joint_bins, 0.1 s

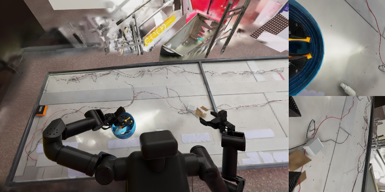R joints 30 -29 -46 -130 -19 50 52, 365 -445 161, 72 31 -62, 37 -93 -2, 103. L joints 60 112 31 -124 72 17 -10, 367 162 95, 21 -58 -79, -90 -43 8, 35. Camera -21 60 1229, 48 -3 -88, -5 -100 1

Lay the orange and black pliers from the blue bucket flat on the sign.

128 128 128 128 128 128 128 255 124 126 128 126 129 131 127 0
